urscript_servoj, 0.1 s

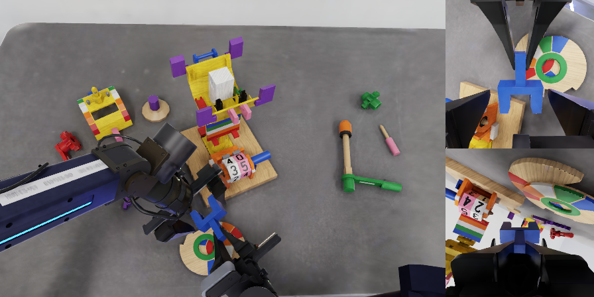R joints 79 96 17 56 49 -9, 188 -12 79, 85 45 -28, -53 73 -42, 13. L joints -41 92 61 -37 21 -77, 223 17 87, -1 -50 -87, -53 74 -42, 75. Camera 8 -2 700, 51 -2 -86, 0 -100 2
servoj([1.3790, 1.6737, 0.2948, 0.9742, 0.8568, -0.1526]) # right
rq_move(218) # right
servoj([-0.7171, 1.6089, 1.0649, -0.6398, 0.3658, -1.3423]) # left
rq_move(34) # left

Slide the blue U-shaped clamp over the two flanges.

rq_move(255) # right
servoj([-0.6936, 1.5756, 1.0887, -0.7097, 0.3741, -1.3153]) # left
rq_move(32) # left
